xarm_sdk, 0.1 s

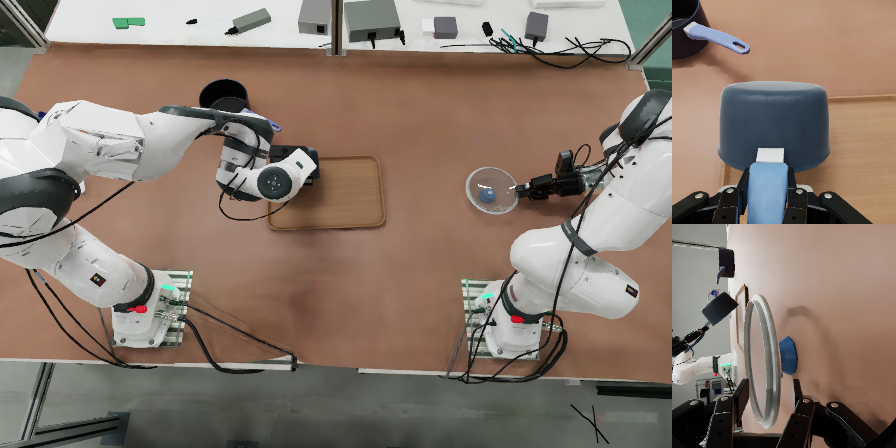R 353 -608 54, -3 93 -36, 0 -36 -93, 45. L 320 116 161, 52 2 -86, 1 -100 -2, 36. Camera -224 -22 1153, 38 0 -93, 2 -100 1
right.set_servo_cartesian([353.4, -608.3, 54.4, -111.3, 0.8, 1.3])
right.set_gripper_position(435)
left.set_servo_cartesian([320.0, 115.6, 161.5, -178.7, -31.2, 0.1])
left.set_gripper_position(341)

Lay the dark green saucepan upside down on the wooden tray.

right.set_servo_cartesian([359.8, -592.0, 45.6, -112.4, 0.2, -0.8])
right.set_gripper_position(430)
left.set_servo_cartesian([286.8, 108.0, 122.4, -179.4, -29.7, 0.1])
left.set_gripper_position(3)
